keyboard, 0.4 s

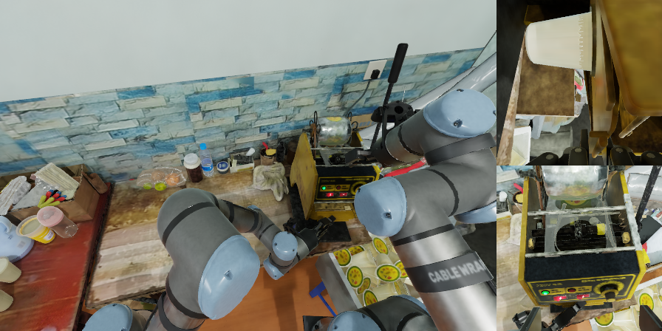R 320 473 431, 3 88 47, 100 0 -5, 88. L 316 821 452, 80 1 60, 1 -100 1, 15. Camera 988, -1 74 67, 100 2 0

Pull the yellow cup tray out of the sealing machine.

L> r1 s64 x15
